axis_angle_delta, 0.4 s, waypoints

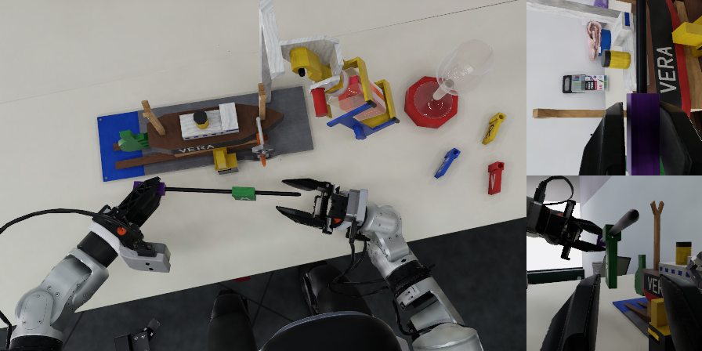R 245 -17 123, 36 85 40, 93 -38 -2, 34. L 288 168 153, 65 -71 -28, -35 4 -93, 16. Camera 142 39 844, 19 -4 -98, -19 -98 0

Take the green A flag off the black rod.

right position: 0.0 1.9 0.1; rotation: 0.38 -0.31 0.87 7.2; gripper: 3.5
left position: -0.2 0.0 -0.3; rotation: 0.22 0.96 -0.16 0.5; gripper: 0.0
